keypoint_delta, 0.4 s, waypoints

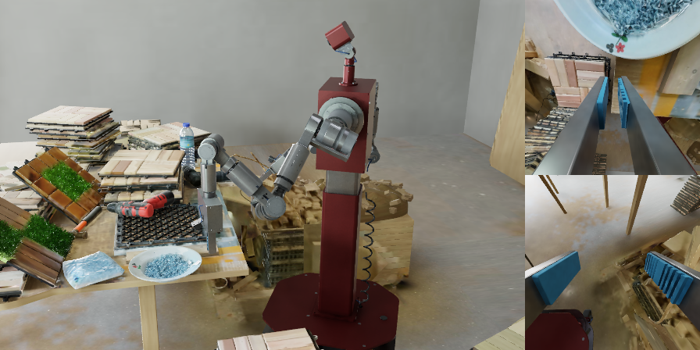R 13 922 2516, -69 70 20, 29 2 96, 74. L -151 782 1514, 1 100 0, -28 1 96, 11. Base. Camera 868, 0 34 94, 100 0 0

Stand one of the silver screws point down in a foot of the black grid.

R500500500 L500500500501500496498500505 B520497479
